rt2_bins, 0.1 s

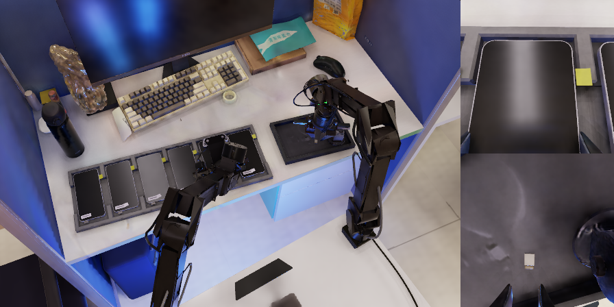R 311 -374 42, 2 0 -100, -60 -80 -1, 20. L 402 -62 17, 72 -14 -69, -19 -98 -1, 76. Camera -226 225 1209, 45 -24 -86, -48 -88 -1

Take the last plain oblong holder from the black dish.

0 128 128 128 128 128 128 196 128 128 128 128 127 128 1
